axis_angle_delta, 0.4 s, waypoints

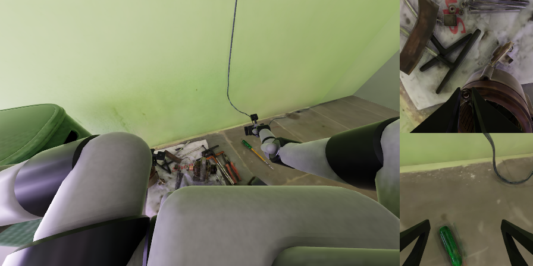R 688 -339 154, 73 -13 -67, 3 -98 22, 89. L 404 335 139, 10 -20 -98, -99 2 -11, 14. Base. Camera 61 61 750, 70 0 -71, 0 -100 0

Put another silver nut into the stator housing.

right position: 0.0 0.0 0.0; rotation: 0.50 -0.80 -0.33 0.1
left position: -0.9 4.3 1.1; rotation: 0.98 -0.20 0.10 5.8; gripper: 0.8
base: 0.0 0.0 0.0
